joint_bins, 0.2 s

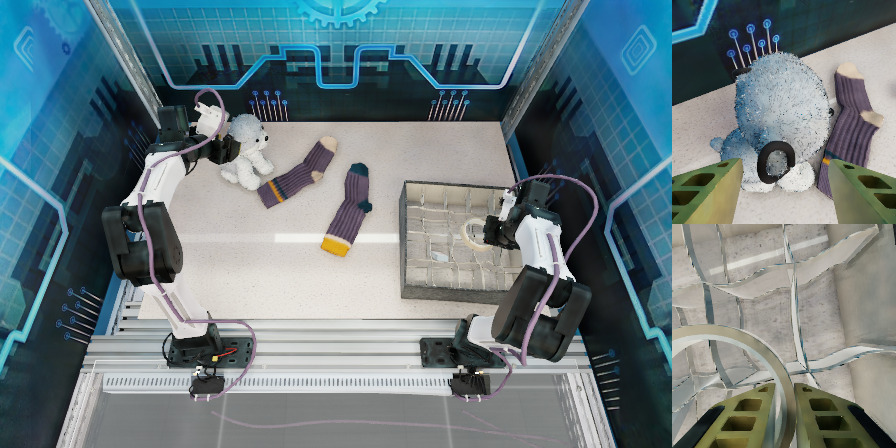R joints -24 77 50 -41 -3 -7, 272 -412 105, 36 -9 -93, -27 -96 -1, 10. L joints 7 104 83 -20 28 23, 509 293 209, 72 -37 -59, -46 -89 -1, 54. Camera -174 3 956, 50 0 -87, 0 -100 0

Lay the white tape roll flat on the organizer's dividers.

128 128 124 133 128 129 0 126 133 130 131 126 127 151
